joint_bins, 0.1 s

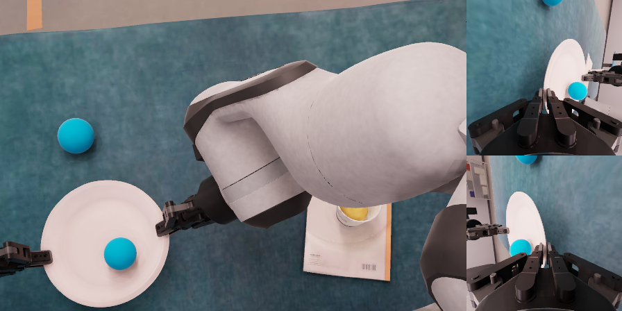R joints -1 6 43 -157 106 144 -112, 252 90 81, -8 73 -67, 7 -67 -74, 6. L joints 17 -3 25 -166 -44 122 29, 233 297 78, 9 -74 -67, 6 -67 74, 6. Camera 23 21 983, 35 -5 -94, -15 -99 0

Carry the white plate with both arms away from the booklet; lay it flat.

132 141 126 134 136 134 115 0 129 140 128 132 122 129 138 0
